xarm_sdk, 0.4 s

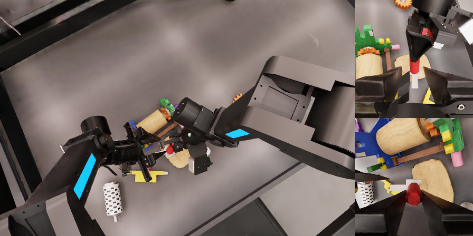R 352 -3 86, 16 48 -87, -27 -82 -50, 23. L 366 40 110, -30 -65 -70, -95 18 24, 39. Camera 298 22 767, 16 -11 -98, -58 -81 -1
right.set_servo_cartesian([351.8, -2.8, 86.3, -150.0, 0.0, -18.0])
right.set_gripper_position(232)
left.set_servo_cartesian([366.0, 40.4, 110.2, 161.3, -42.2, -87.7])
left.set_gripper_position(400)

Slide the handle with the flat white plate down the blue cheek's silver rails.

right.set_servo_cartesian([351.7, -2.7, 86.3, -150.0, 0.0, -18.0])
right.set_gripper_position(0)
left.set_servo_cartesian([361.9, 28.6, 102.4, 160.9, -42.2, -87.4])
left.set_gripper_position(396)
